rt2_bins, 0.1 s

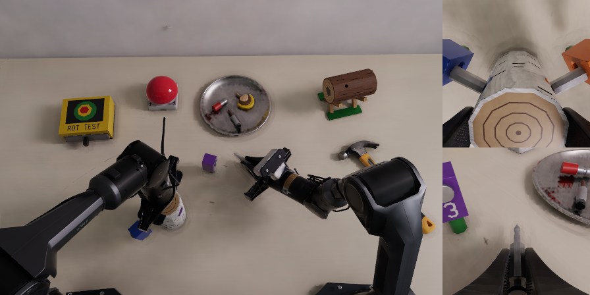R 354 -69 32, 60 67 -44, 75 -66 0, 11. L 227 128 115, -1 0 -100, 94 -35 -1, 70. Camera 1 1 876, 43 0 -90, -2 -100 0

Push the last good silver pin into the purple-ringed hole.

0 117 131 135 128 128 133 255 127 128 129 129 130 129 128
